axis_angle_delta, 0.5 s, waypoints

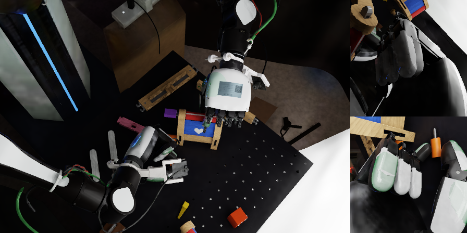R 457 -3 11, 29 24 -93, 72 -70 4, 16, tips 38 93 69, 39 51 73, 23 75 4, 40 72 -8, 55 70 -19. L 458 105 121, -32 -46 -83, 67 -73 15, 16, tips 18 -91 79, 18 -48 81, 14 -73 18, 31 -73 7, 48 -74 -3. Camera 647 -201 913, -28 30 -91, 73 68 0

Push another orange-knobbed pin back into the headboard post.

right position: -0.2 0.1 -0.3; rotation: -0.88 -0.11 -0.46 0.5; gripper: 0.0; thumb: 0.0 -0.3 -0.1; index: 0.0 0.1 -0.1; middle: 0.0 0.0 0.0
left position: -0.3 -0.2 -0.2; rotation: -0.32 0.93 -0.15 0.8; gripper: 0.0; thumb: 0.0 0.0 0.0; index: 0.0 0.0 0.0
